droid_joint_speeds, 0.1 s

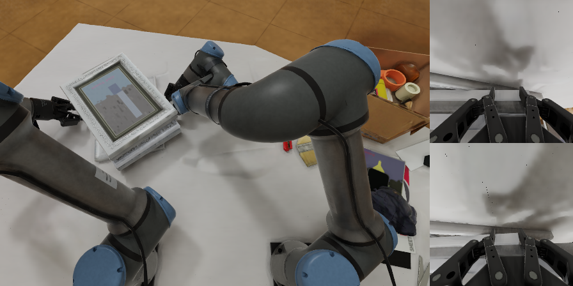R joints -55 -136 -86 -42 136 98, 553 205 29, -35 63 -70, -87 -49 0, 50. L joints -32 -120 -104 -64 53 -64, 530 544 36, 39 -52 -76, 80 60 0, 51. Camera 79 -5 754, 42 1 -91, 2 -100 0

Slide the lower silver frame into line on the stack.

[0.01, 0.03, -0.12, 0.22, 0.00, 0.22, 0.43, -0.06, -0.06, 0.13, -0.09, 0.03, 0.04, 0.42]
